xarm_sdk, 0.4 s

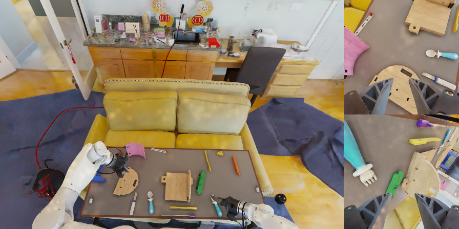R 315 -229 304, 45 70 -55, -22 69 69, 35. L 415 322 402, 15 -39 -91, -93 -36 1, 25. Camera -59 54 1451, 67 1 -74, 5 -100 3
right.set_servo_cartesian([315.0, -229.1, 303.9, 128.6, 27.6, 167.5])
right.set_gripper_position(374)
left.set_servo_cartesian([415.4, 322.4, 402.3, 179.6, -24.8, -68.5])
left.set_gripper_position(266)

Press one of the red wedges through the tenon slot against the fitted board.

right.set_servo_cartesian([283.1, -268.1, 291.4, 144.8, 35.6, 174.0])
right.set_gripper_position(385)
left.set_servo_cartesian([415.4, 325.8, 406.6, 179.9, -24.6, -68.1])
left.set_gripper_position(271)
